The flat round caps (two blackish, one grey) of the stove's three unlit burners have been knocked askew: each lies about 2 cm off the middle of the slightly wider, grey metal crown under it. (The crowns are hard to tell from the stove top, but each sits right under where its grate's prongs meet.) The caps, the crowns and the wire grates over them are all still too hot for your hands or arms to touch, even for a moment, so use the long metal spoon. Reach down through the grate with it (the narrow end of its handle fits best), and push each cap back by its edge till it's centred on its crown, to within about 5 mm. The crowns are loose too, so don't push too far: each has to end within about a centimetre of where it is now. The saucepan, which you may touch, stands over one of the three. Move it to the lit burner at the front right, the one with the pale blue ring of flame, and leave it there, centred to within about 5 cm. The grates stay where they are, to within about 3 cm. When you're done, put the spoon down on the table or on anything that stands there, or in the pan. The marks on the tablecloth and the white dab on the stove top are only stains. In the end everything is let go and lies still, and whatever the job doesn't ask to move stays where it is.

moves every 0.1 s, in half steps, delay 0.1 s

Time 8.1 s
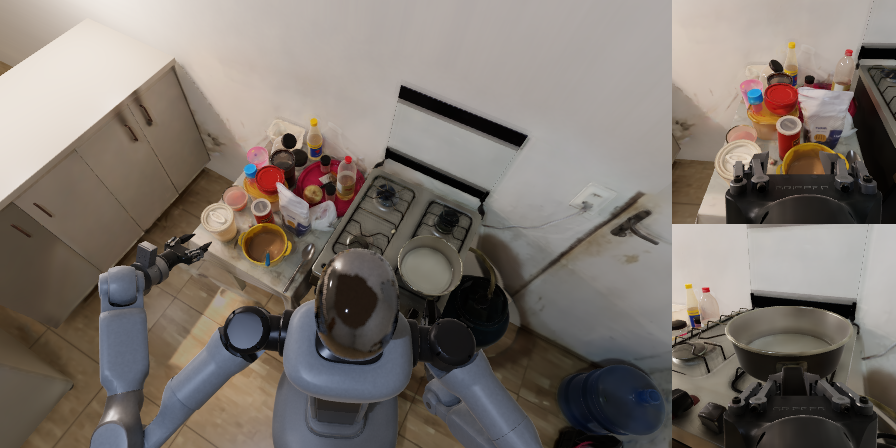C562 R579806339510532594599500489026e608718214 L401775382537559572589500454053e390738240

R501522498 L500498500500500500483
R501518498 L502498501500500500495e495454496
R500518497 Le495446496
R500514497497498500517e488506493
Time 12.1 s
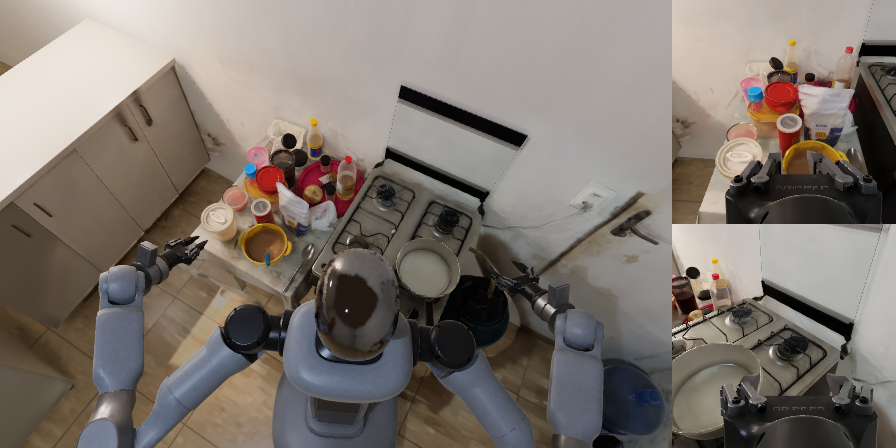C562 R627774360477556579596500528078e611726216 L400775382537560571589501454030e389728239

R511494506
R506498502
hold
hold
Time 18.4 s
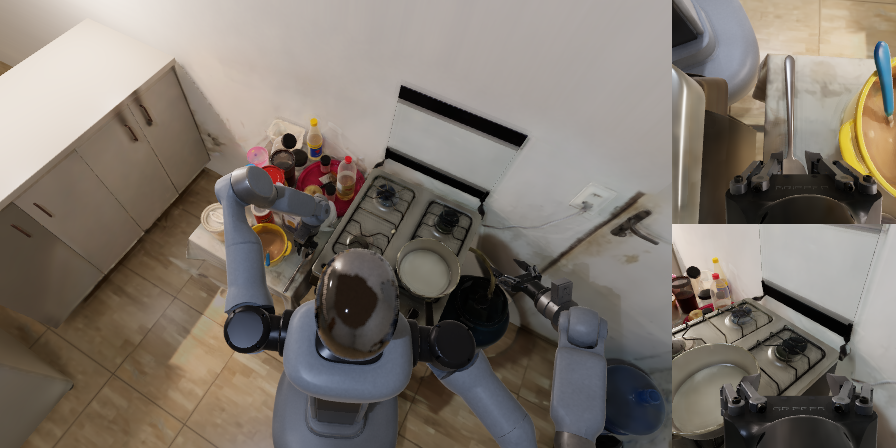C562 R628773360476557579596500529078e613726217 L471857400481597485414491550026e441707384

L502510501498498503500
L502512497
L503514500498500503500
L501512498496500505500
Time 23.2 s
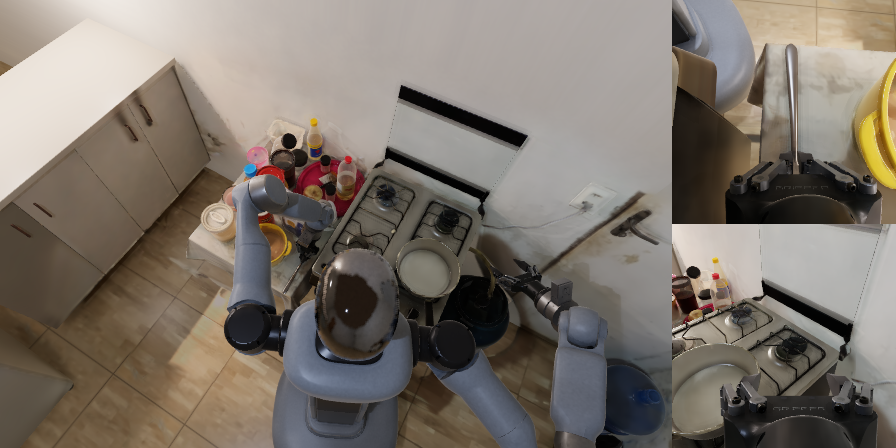C562 R628773360476557579596500529078e613726217 L470868399477595481414489549008e446717386

L506404505521504473493
L507390495526504474493
L513388490529504477493
L522388495529504480493e430404444
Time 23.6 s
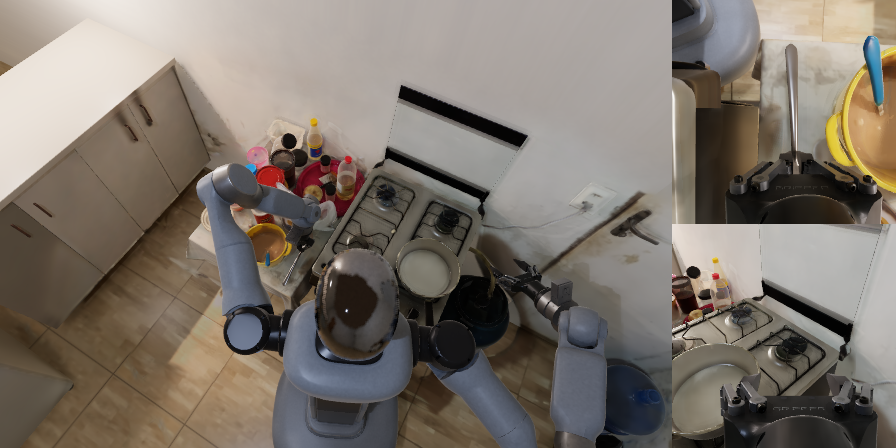C562 R628773360476557579596500529078e613726217 L471850403493600500413494549008e430699380

L526392503529504480493e439418442
L533394513532504479493
L533398519532502479493
L539398521532504479493
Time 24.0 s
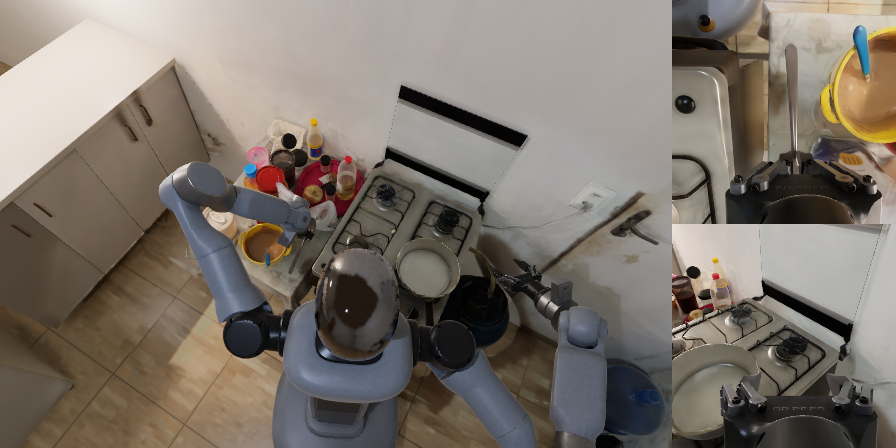C562 R628773360476557579596500529078e613726217 L477827407508597524413495549008e416684368

L538398523532502479493
L538398523531502481493
L537398524532504479493
L540396527532504479493e449496452
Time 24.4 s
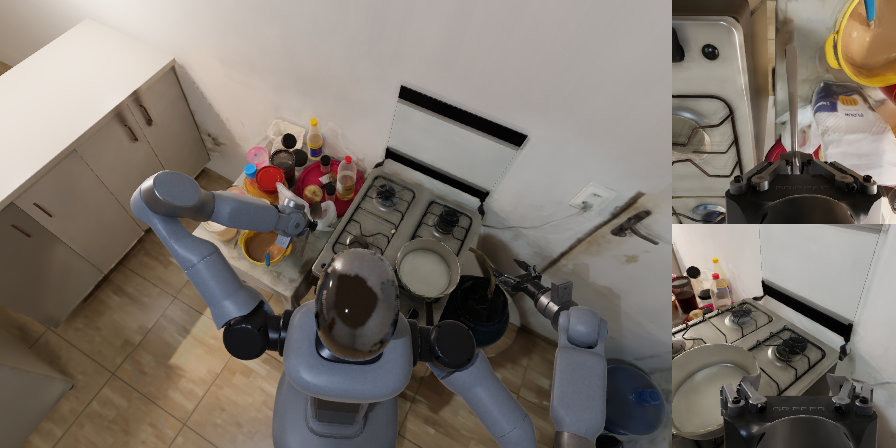C562 R628773360476557579596500529078e613726217 L484806414522586546413497549008e405678357

L537398524532502479493
L540394527535502479493
L539396525533502481493
L539396525532502479493
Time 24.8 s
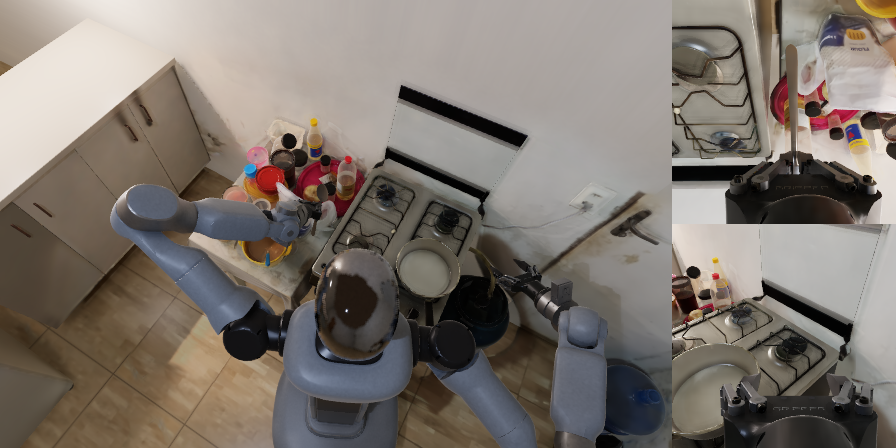C562 R628773360476557579596500529078e613726217 L492785421535568565413498549008e397678349

L539396528532502479493
L523438516519502489493
L507480501505502497493
L500496500
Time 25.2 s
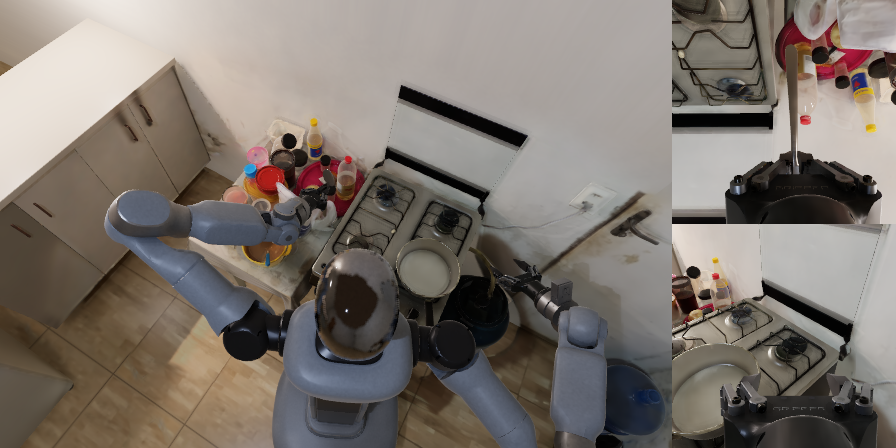C562 R628773360476557579596500529078e613726217 L498770425542552574413499550008e394679346

hold
L501496498
L500496500
hold
hold
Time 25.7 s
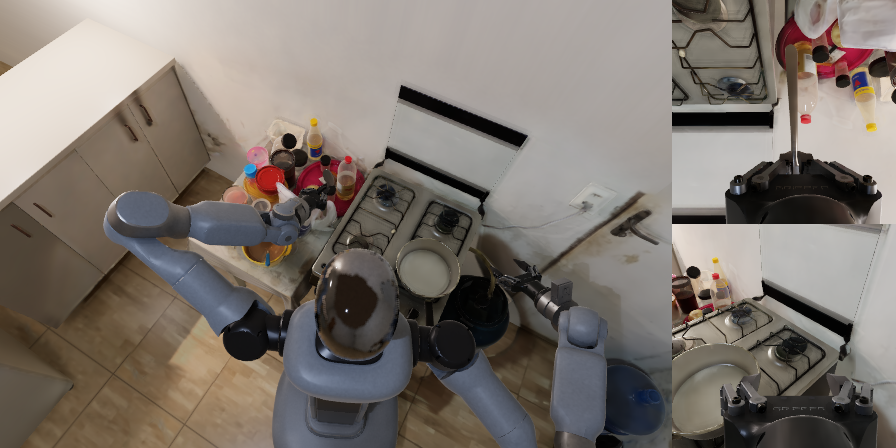C562 R628773360476557579596500529078e613726217 L498769425542552574413499550008e394679346

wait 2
L504500511e508500509
L512502540505498504493e525500530
L526504577509498505493e546506557
L548506607513500503493e566518578
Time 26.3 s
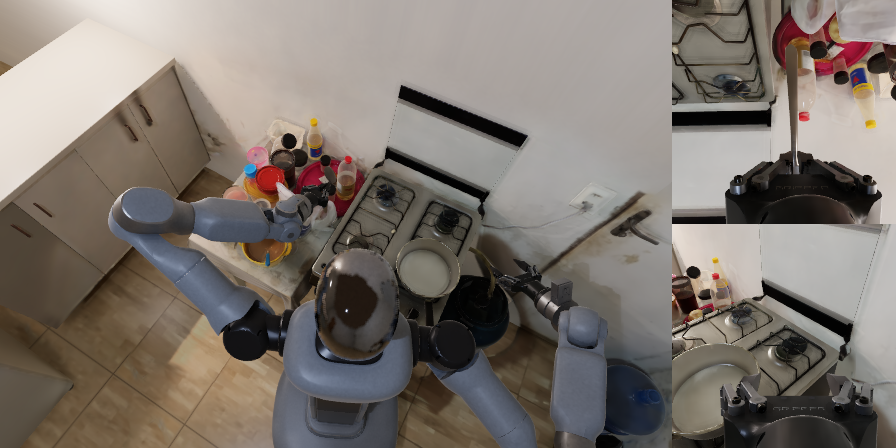C562 R628773360476557579596500529078e613726217 L500770432541551576414495550008e399680353

L571508623517500501493e582534593
L597516623515500497493e594552600
L618522612513502493493e601570595
L629526598513500487493e601584585
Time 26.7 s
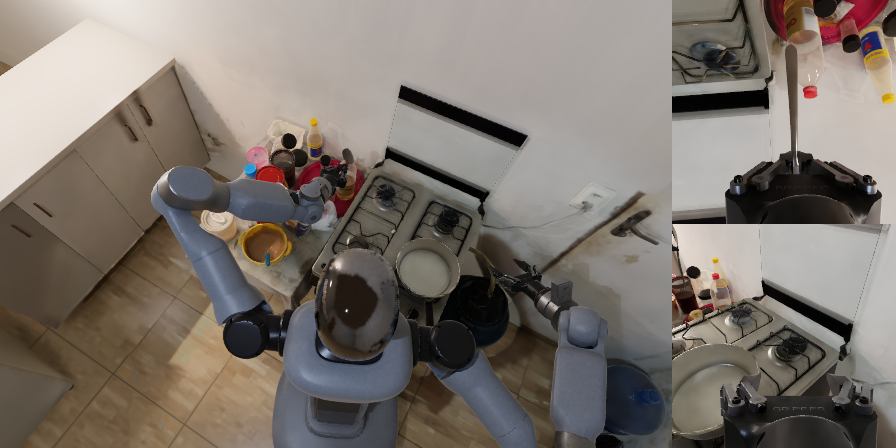C562 R628773360476557579596500529078e613726217 L517772452543543579414491551008e414687368

L626532577508498483493e596592571
L612534555504498485493e583586553
L583526540503498487493e562570534
L550516524502498491493e538544517
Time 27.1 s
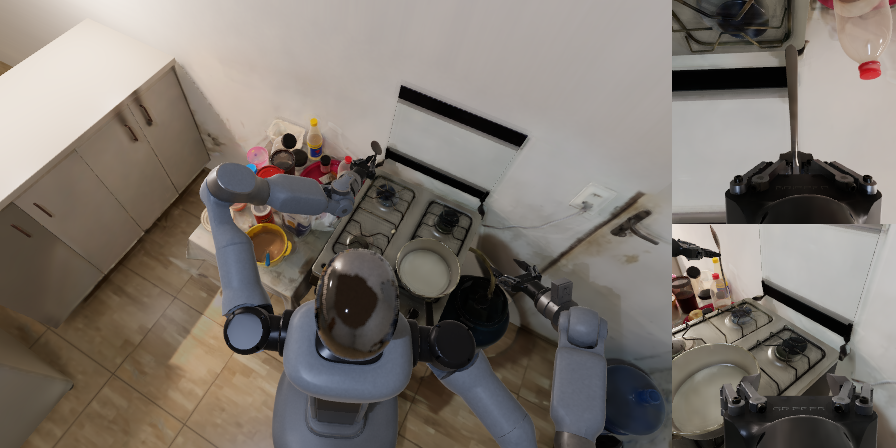C562 R628773360476557579596500529078e613726217 L542779465547534581414497551008e432703381

L517506514e515520507
L503498505
hold
hold
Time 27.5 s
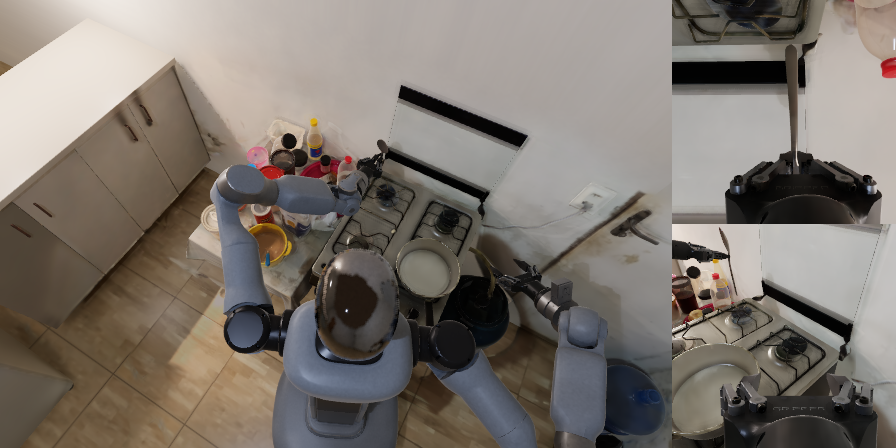C562 R628773360476557579596500529078e613726217 L546780468548533582414499551008e436708384

hold
L503520500
L504538498
L501548498
L499546502
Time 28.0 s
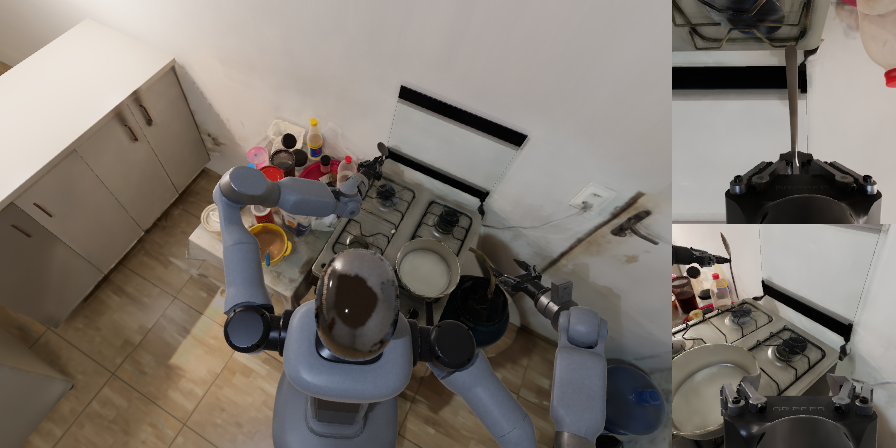C562 R628773360476557579596500529078e613726217 L547784467548532582414499551008e437710384

L502534497
L507526491
L510512487
L512506484
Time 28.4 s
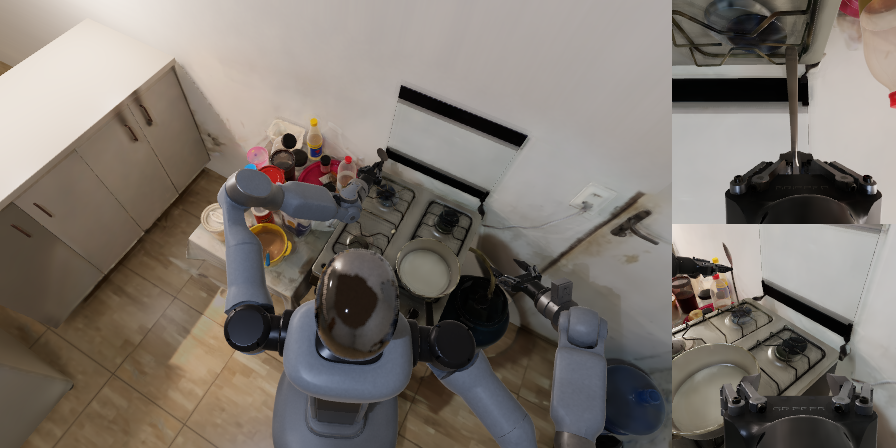C562 R628773360476557579596500529078e613726217 L547790466548533582414499551008e439714385

L515502481
L517502478
L515500478e502512501
L517500478e502514501
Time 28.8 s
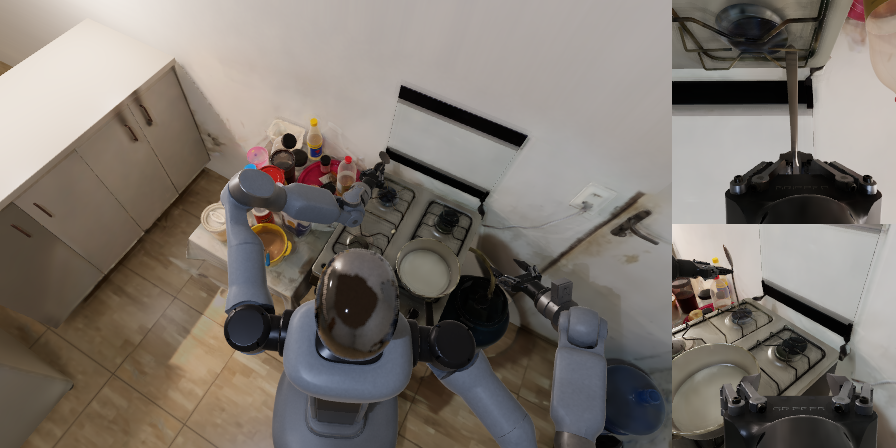C562 R628773360476557579596500529078e613726217 L550791463547532582414499550008e441714385

L510504485
L506502492
L501496498
L499490502
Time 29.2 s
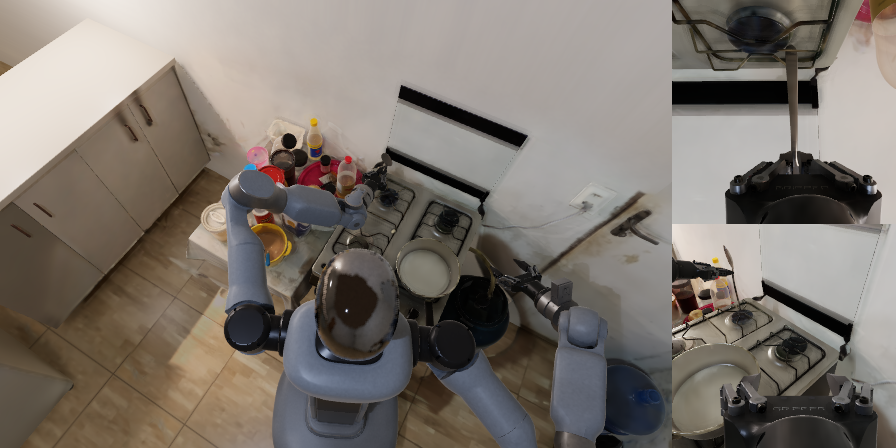C562 R628773360476557579596500529078e613726217 L551791461547533582414499550008e440715385

L498466503
L499442504
L503428502
L501432498
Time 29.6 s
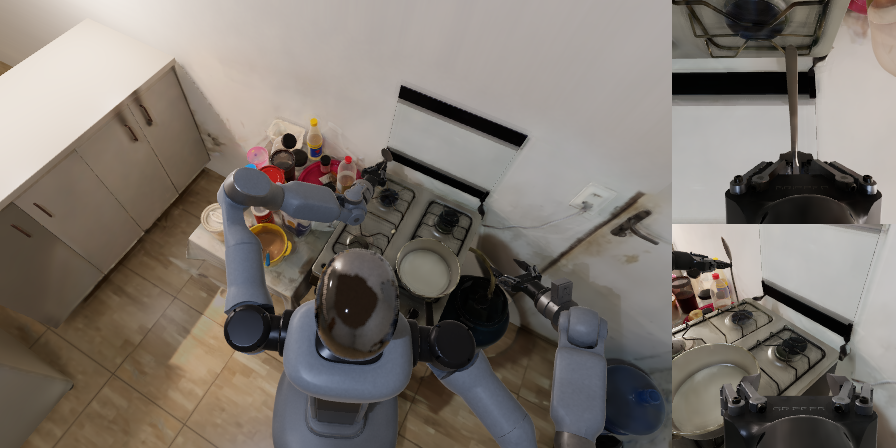C562 R628773360476557579596500529078e613726217 L550783462547533582414499550008e438712385

L501460498
L501484498
L500502497
hold
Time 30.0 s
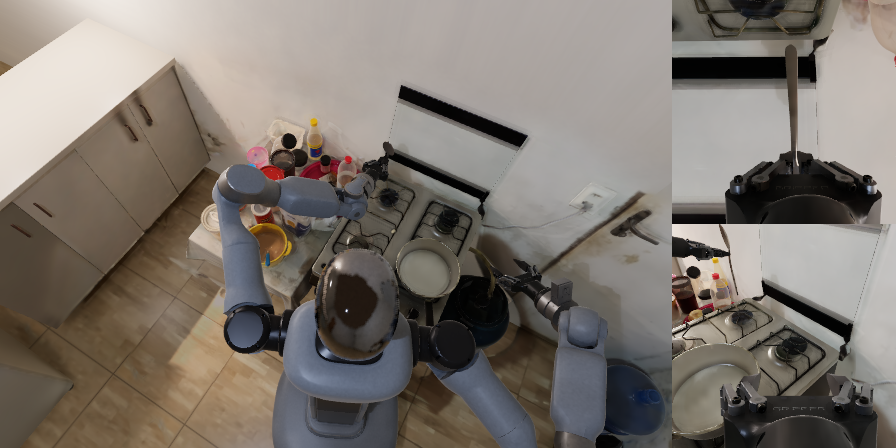C562 R628773360476557579596500529078e613726217 L550776462548532582414499551008e437708384

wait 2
L517500498501504498493e506506502
L566498491504516495493e521520506
L625496477507534491493e538542513
L664496461510546485493e551560513
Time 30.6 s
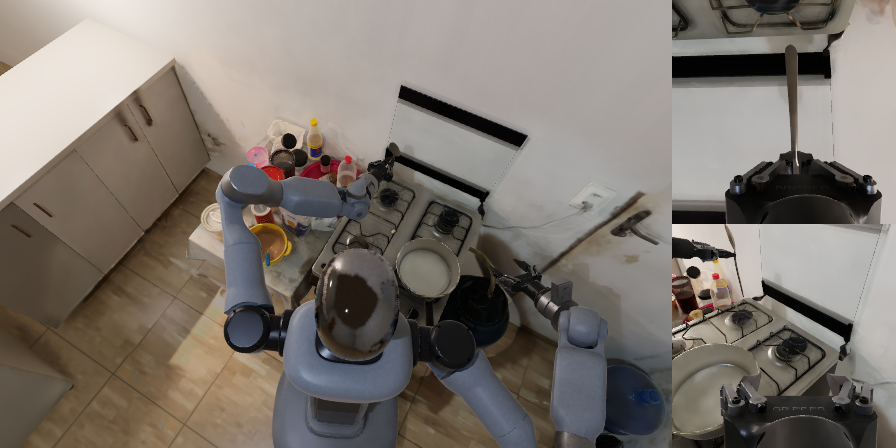C562 R628773360476557579596500529078e613726217 L560776460556530577419500559008e440711384

L671502449510550485493e560574512
L666508433511552486493e563580507
L647512425512548489493e561578500
L616518428509542492493e555570495
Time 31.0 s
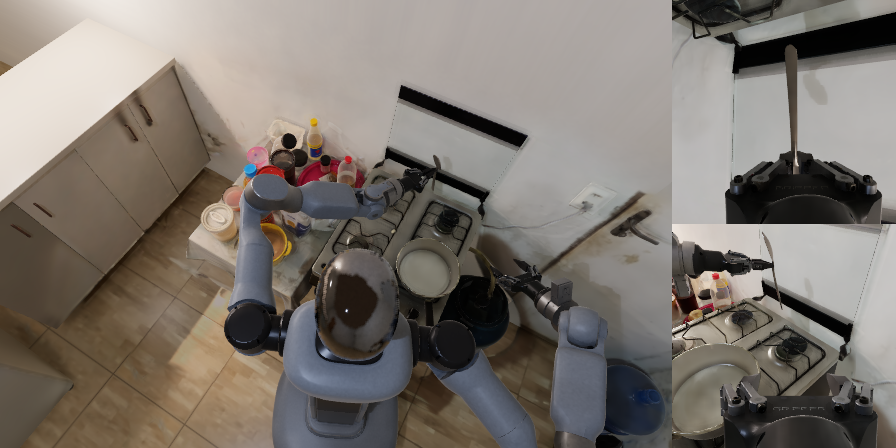C562 R628773360476557579596500529078e613726217 L596776445584517551448501585008e451724386

L583520441505532494493e543556494
L545514469502518497493e525536494
L517506491501506498493e510516497
L503498502
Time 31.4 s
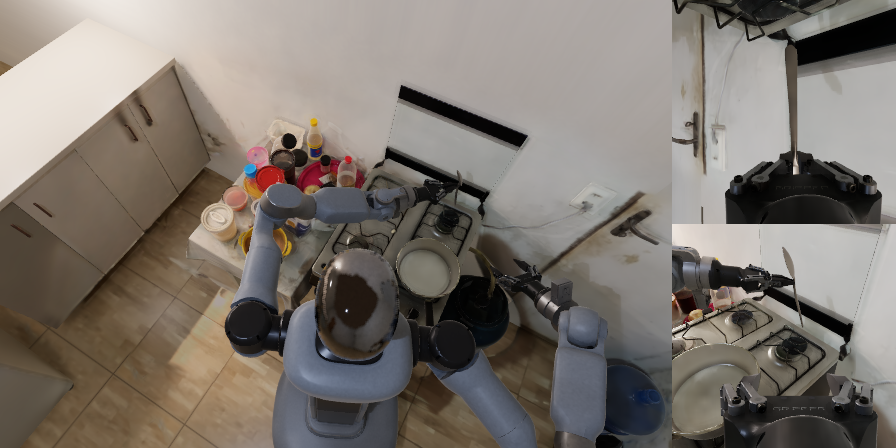C562 R628773360476557579596500529078e613726217 L611779434593513534466499594008e459734385

hold
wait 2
L508518503
L509536507
L509548505
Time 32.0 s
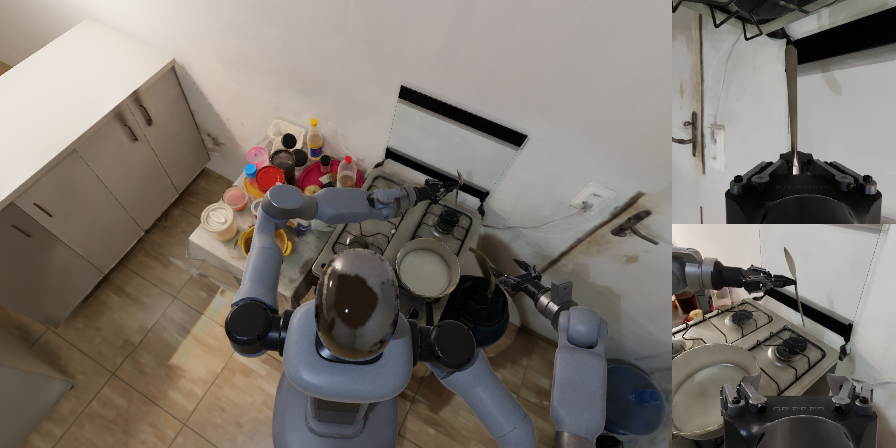C562 R628773360476557579596500529078e613726217 L612781435593512534466499594008e460736385

L507546508e529504495
L508540503e531498496
L508534503
L496518499
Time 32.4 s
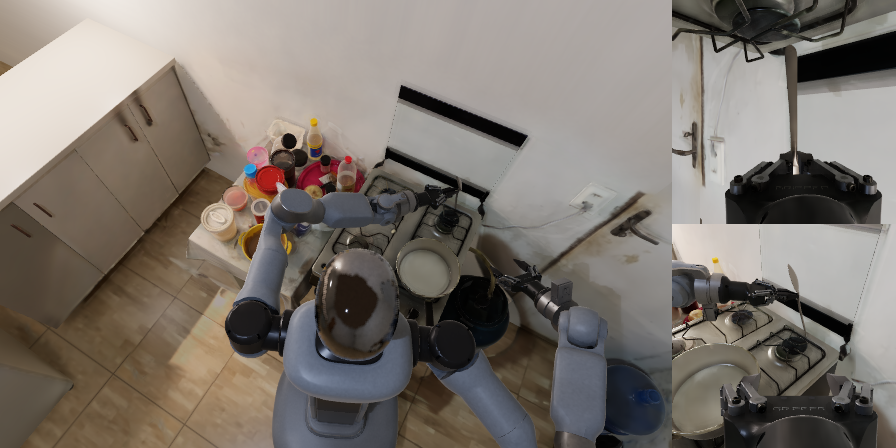C562 R628773360476557579596500529078e613726217 L614790435593512534466499594008e465738384

L488510486
L483502479
L486500476
L487500477e489480504
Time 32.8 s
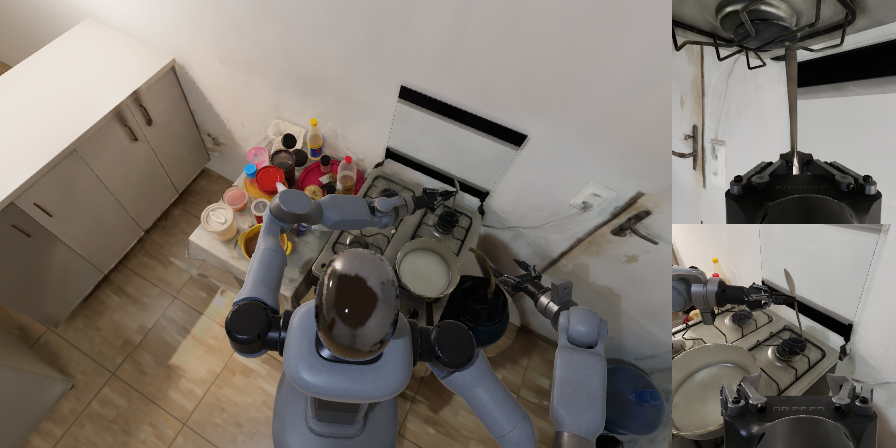C562 R628773360476557579596500529078e613726217 L612791433593512534466499594008e464738384

L489500476e491480505
L492500484
L496502492
L499494502
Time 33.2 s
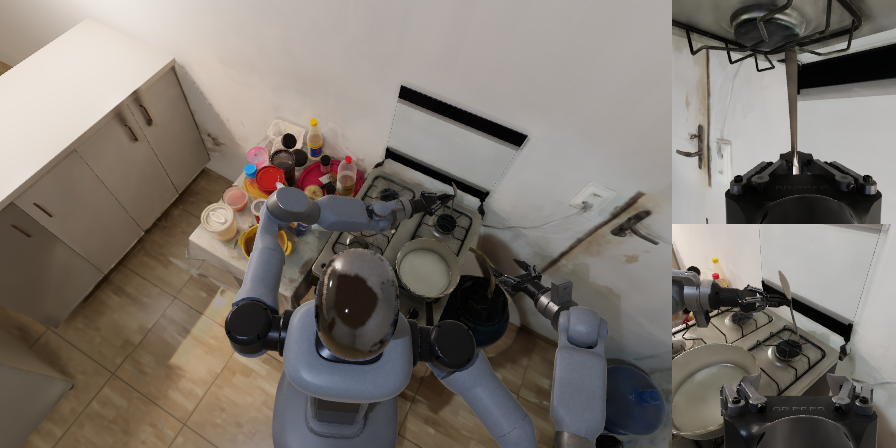C562 R628773360476557579596500529078e613726217 L610791430593512534466499594008e462736385

L501488506
L496464505
L492444501
L487424497
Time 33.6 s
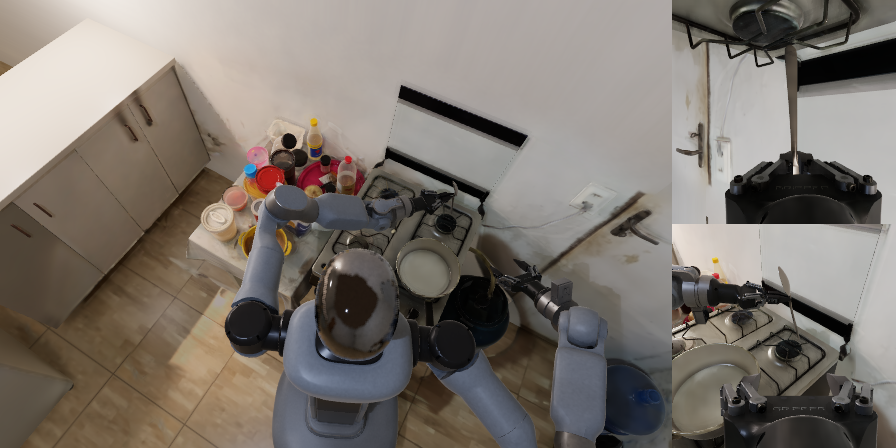C562 R628773360476557579596500529078e613726217 L609787430593513534466499594008e461733385

L486422492
L493452492
L499484494
L499504494
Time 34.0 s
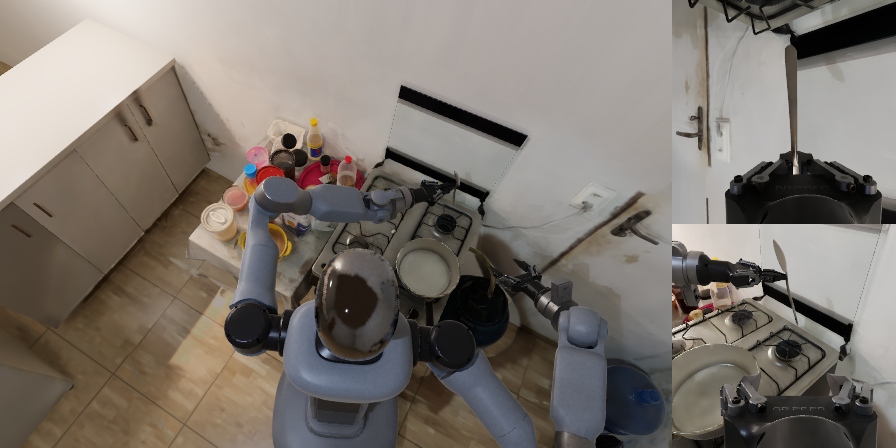C562 R628773360476557579596500529078e613726217 L607775430593512534466499594008e456725386

L498504499
hold
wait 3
L486502502502502504493e490490500
L446508503507506511493e462462500
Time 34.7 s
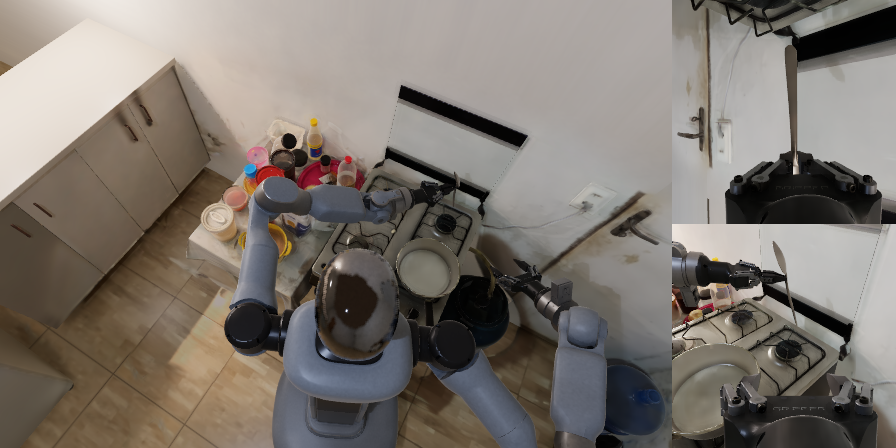C562 R628773360476557579596500529078e613726217 L607776429593513533466499594008e454724386

L388510506515510520493e424426496
L332516502516512528493e388398483
L289518486512510530493e362384462
L265516459505510529493e347382435
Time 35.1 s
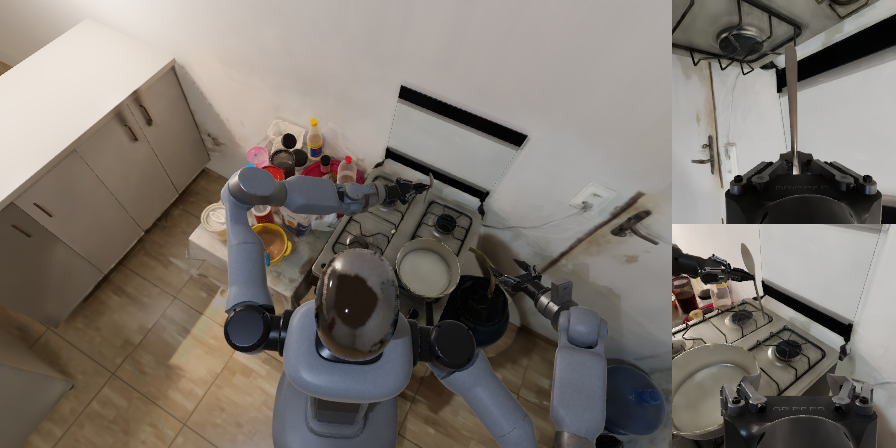C562 R628773360476557579596500529078e613726217 L579779431592525530473485595008e437709383

L263510422496508525493e343392408
L285496391489506514493e345414387
L333482357482506504493e359442378
L384472344479506494493e378470380
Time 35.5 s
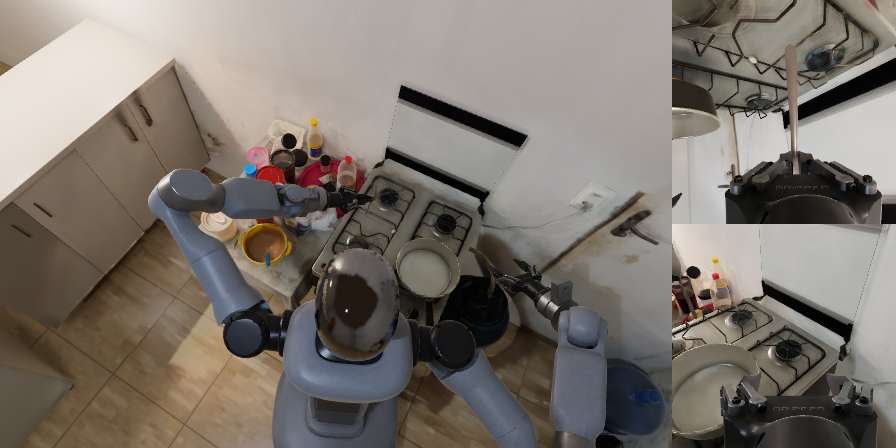C562 R628773360476557579596500529078e613726217 L532780417589539525479485597008e406690365

L434462348481506485493e402492394
L469462375485506483493e429504418
L492472420492506491493e462506452
L500486467e485502480
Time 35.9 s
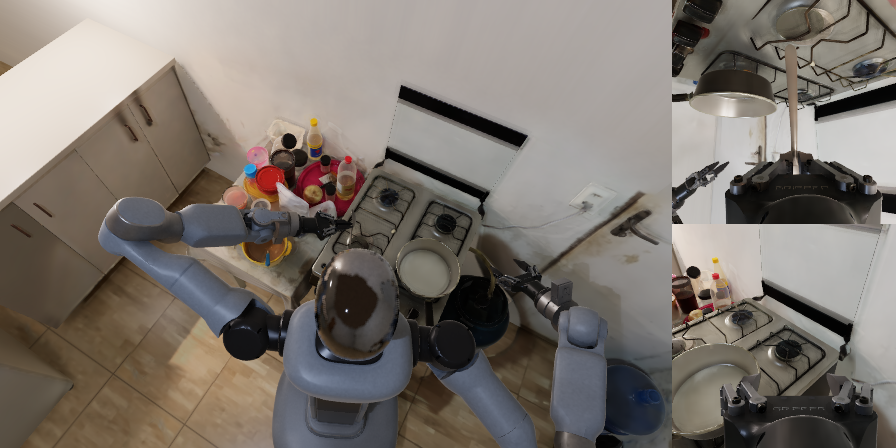C562 R628773360476557579596500529078e613726217 L518774391592534517482499598008e387688345

L502494491
hold
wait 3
L502528497
L507558495
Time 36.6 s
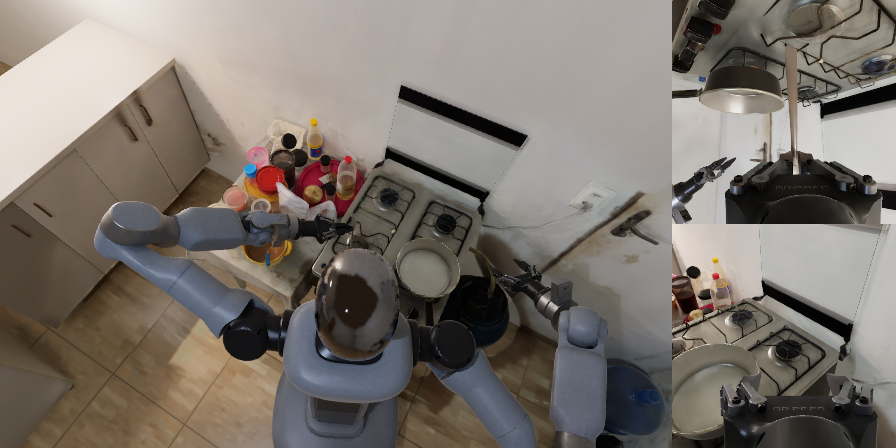C562 R628773360476557579596500529078e613726217 L518773388593534516483499599008e386689344

L507574495e506554543
L506558499e494558526
L499546504
L499536504
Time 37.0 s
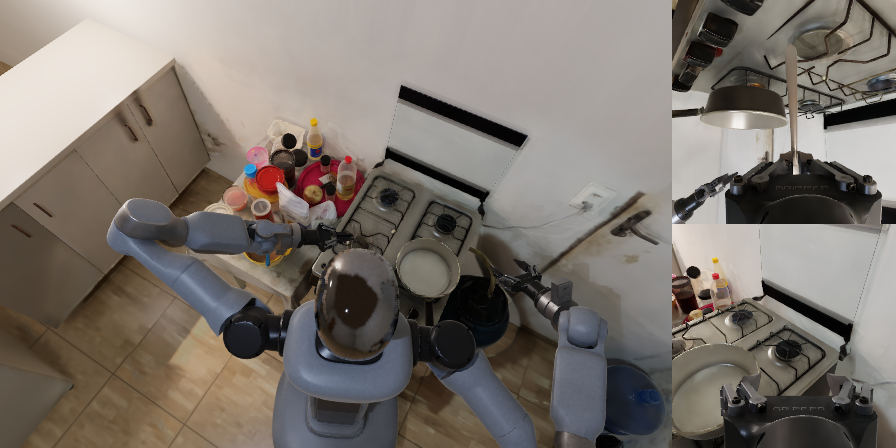C562 R628773360476557579596500529078e613726217 L519786386593534516484499599008e387697350

L500534503
L505518509e492536504
L510506516e488536498
L513498523
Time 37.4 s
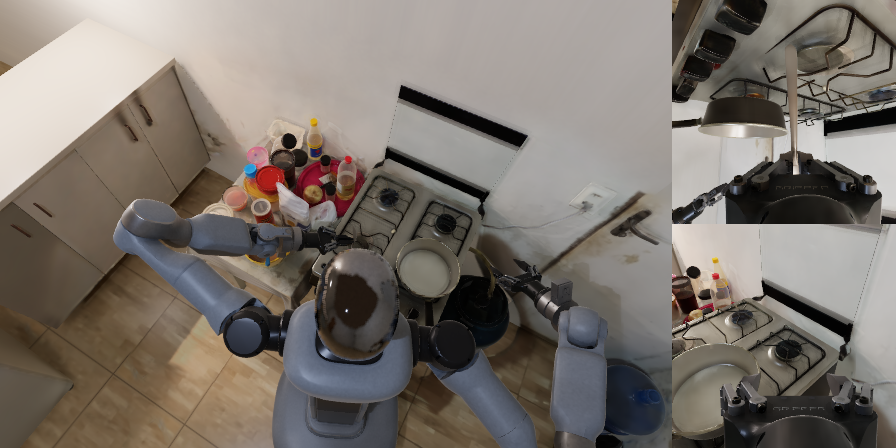C562 R628773360476557579596500529078e613726217 L520791387593534516484499599008e387702353

L512500520
L511502519
L511500519e502518507
L512500520e498522506
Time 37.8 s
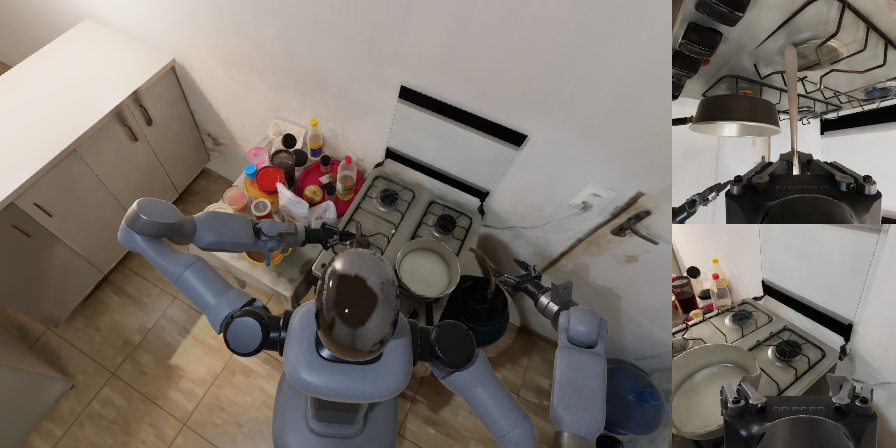C562 R628773360476557579596500529078e613726217 L522791391593534516483499599008e388704355

L511500522
L507500513
L503502505
L498496499
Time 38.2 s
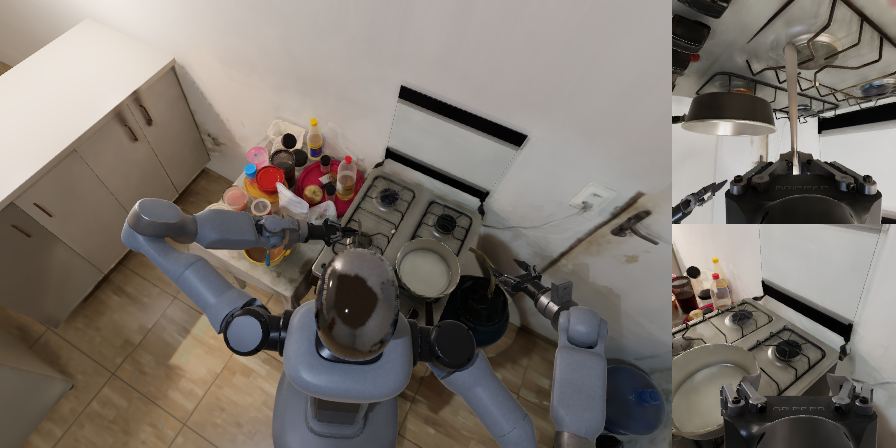C562 R628773360476557579596500529078e613726217 L524791394593534516483499599008e388706356

L497490498
L497466498
L498446499e476490469
L502432501e475486464
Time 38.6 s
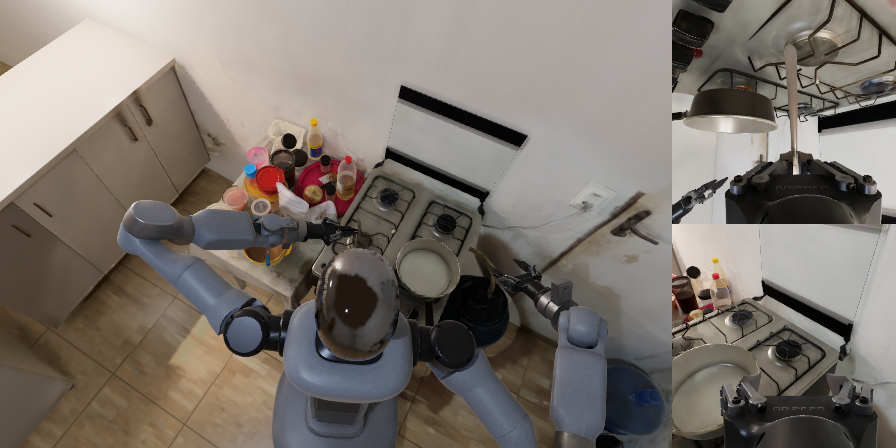C562 R628773360476557579596500529078e613726217 L523787393592534516483499599008e386704352

L504430501
L474424487497500513493
L444420474494500531493
L438408472495500535493
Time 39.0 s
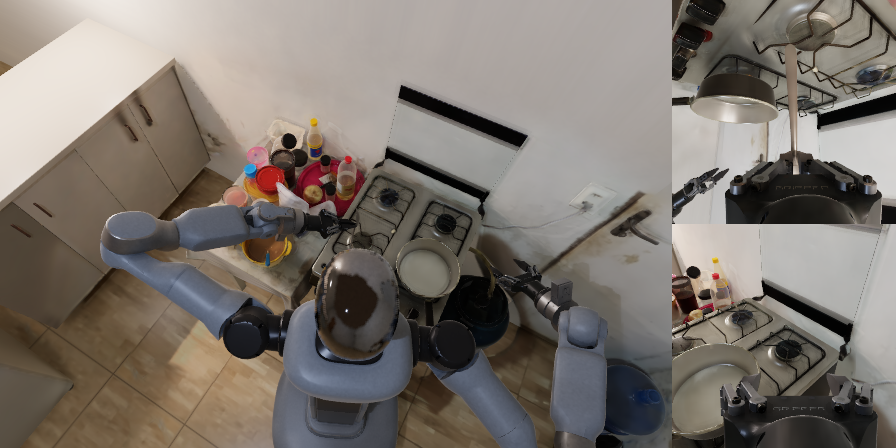C562 R628773360476557579596500529078e613726217 L518774392589543515483500599008e380700341

L438410469495500535493
L465444483499500517493
L495478496
hold
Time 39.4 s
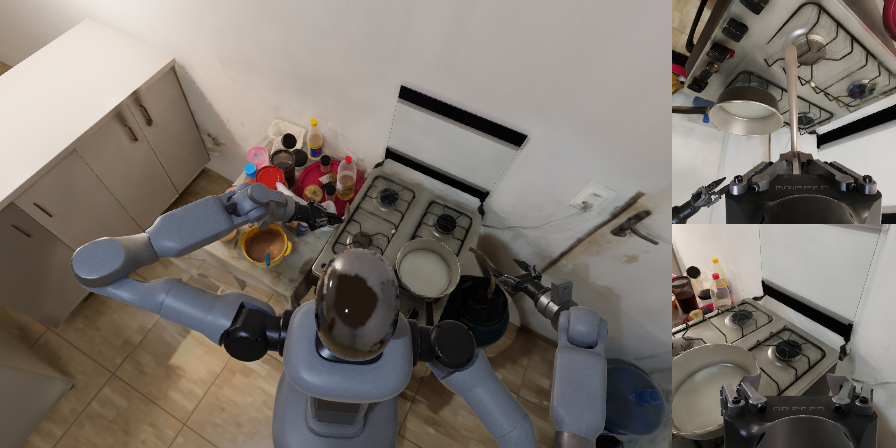C562 R628773360476557579596500529078e613726217 L509760388580558514483500599008e373698326

hold
hold
L494516508498498506493e505490507
L470558525492496519493e519474525
L437612547484494536493e537454550
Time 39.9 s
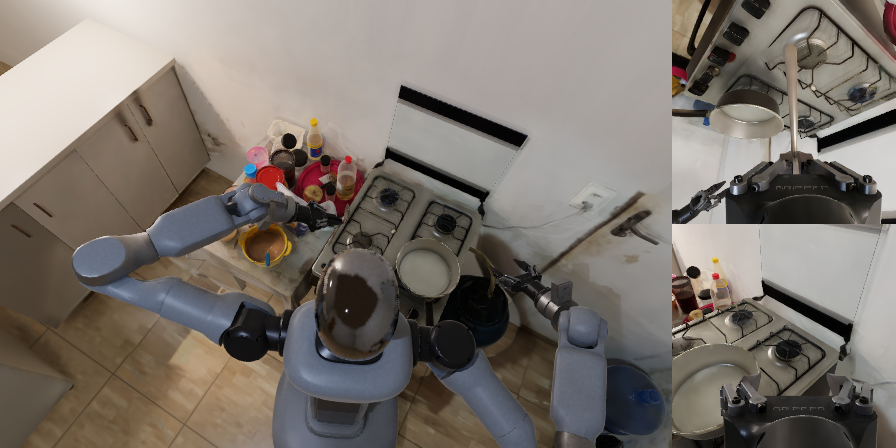C562 R628773360476557579596500529078e613726217 L508763388578562514482500598008e375696328

L401658564479492552493e558442574
L368680569477490564493e579442596
L345684566478492572493e599450610
L333674562480496576493e619468620
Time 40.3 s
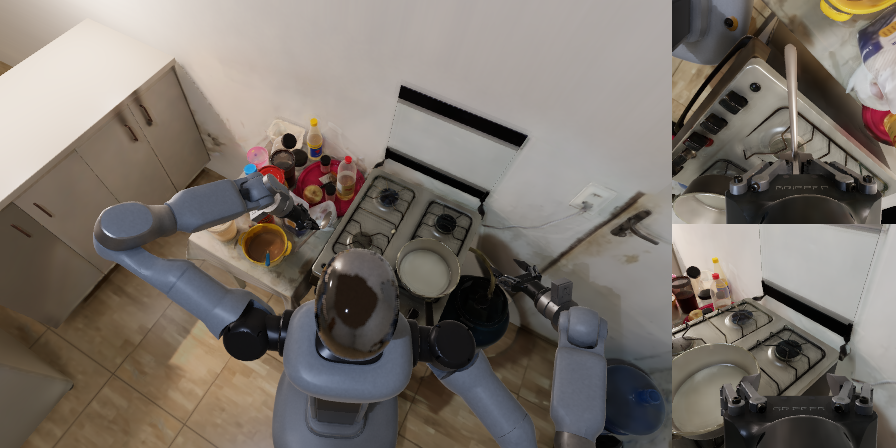C562 R628773360476557579596500529078e613726217 L486796399546588505477506597008e388686344

L336650562483500576493e632490620
L352620561488504573493e634510611
L379590562493506563493e629526595
L411564554496506553493e614534572
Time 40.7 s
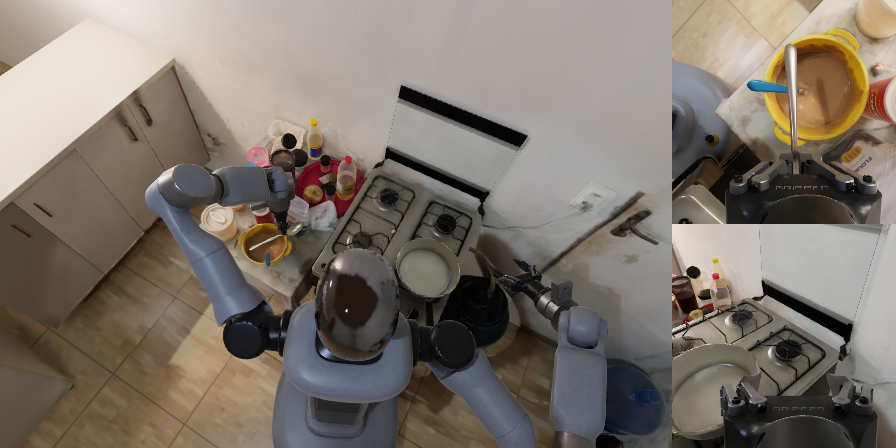C562 R628773360476557579596500529078e613726217 L454825410494600494476504597008e414683366

L441542545500506538493e587532551
L470522528501504521493e553522527
L486508514501502508493e520510511
L495502506
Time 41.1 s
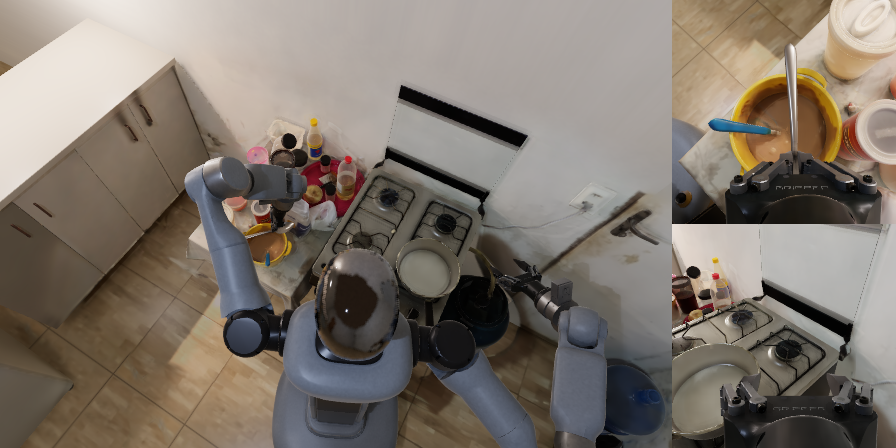C562 R628773360476557579596500529078e613726217 L443833417471595494479500598008e430688376

hold
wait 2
L500522500
L500538500
L502536497e542512515
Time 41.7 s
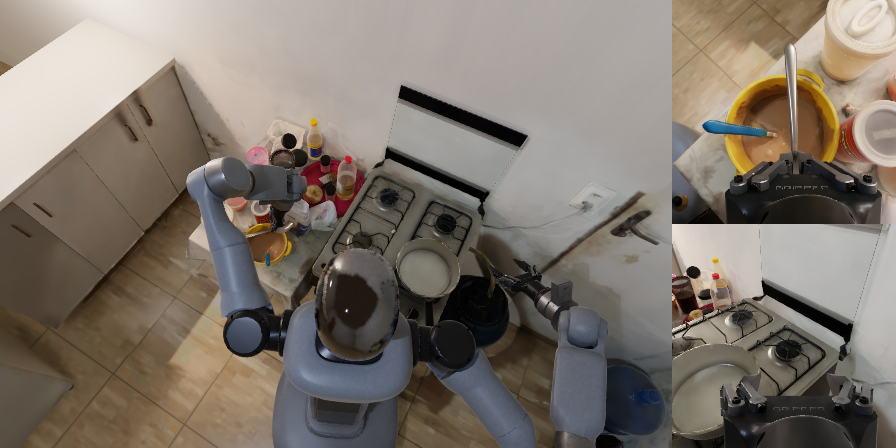C562 R628773360476557579596500529078e613726217 L442836417470595494480499598008e431690377

L505528504500500500493e553502514
L497520508
L495520503
L500518500e535506507
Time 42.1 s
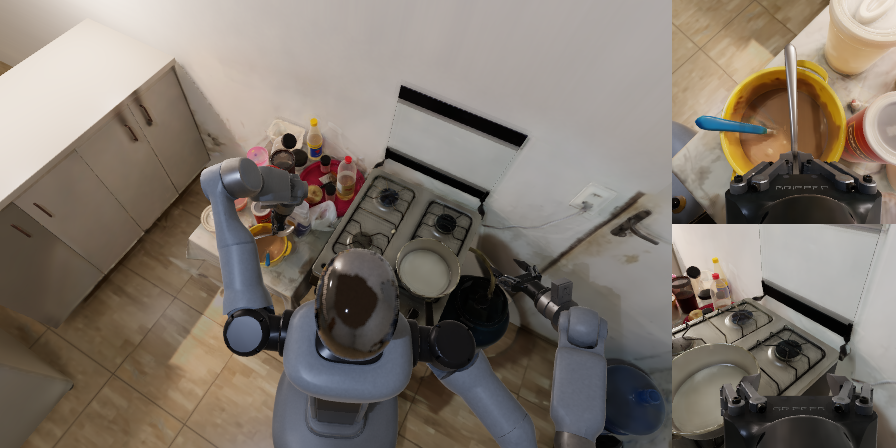C562 R628773360476557579596500529078e613726217 L443842417470595494480500598008e438692380

L502514501e541500507
L496508505
L495510503
L499512502
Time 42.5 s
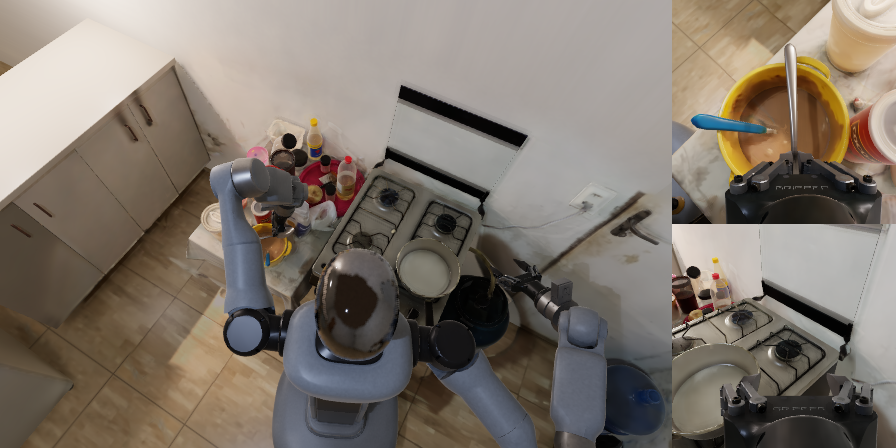C562 R628773360476557579596500529078e613726217 L443845417470595494480500598008e442693381

L502510501e522504505
L502510501e525504504
L498504503
hold
